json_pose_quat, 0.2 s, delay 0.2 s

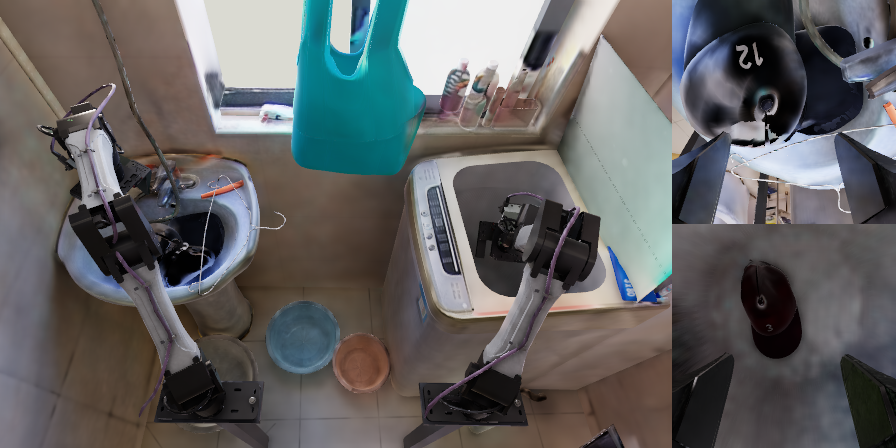R 424 -446 687, 58 -8 -81, -13 -99 0, 87. L 413 505 912, 9 26 -96, 93 -36 -1, 86. Camera -160 24 1664, 57 -1 -82, 1 -100 1
{"right": {"position": [0.424, -0.446, 0.687], "rotation": [0.021, 0.949, -0.062, 0.309], "gripper": 0.087}, "left": {"position": [0.413, 0.505, 0.912], "rotation": [0.080, -0.819, -0.558, -0.111], "gripper": 0.086}}

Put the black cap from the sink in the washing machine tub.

{"left": {"position": [0.402, 0.508, 0.882], "rotation": [0.175, -0.798, -0.573, -0.064], "gripper": 0.087}}
